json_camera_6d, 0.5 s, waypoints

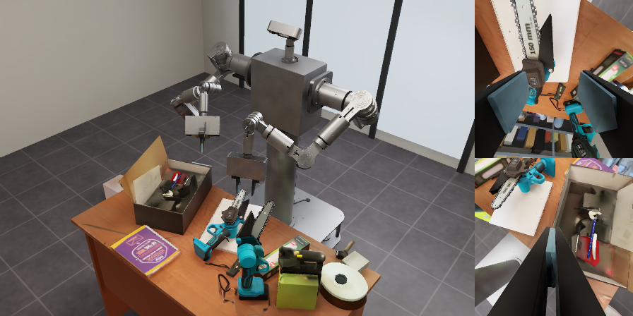R -156 -37 1976, -2 100 0, -100 -2 3, 0. L 33 130 1777, -4 90 43, 95 17 -25, 52. Camera 1330, 0 -83 -56
{"right": {"position": [-0.156, -0.037, 1.976], "rotation": [-0.034, -0.001, -0.999, -0.999, -0.019, 0.034], "gripper": 0.000}, "left": {"position": [0.033, 0.130, 1.777], "rotation": [0.300, -0.397, 0.867, 0.953, 0.166, -0.253], "gripper": 0.052}}

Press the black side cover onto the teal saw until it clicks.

{"done": true}
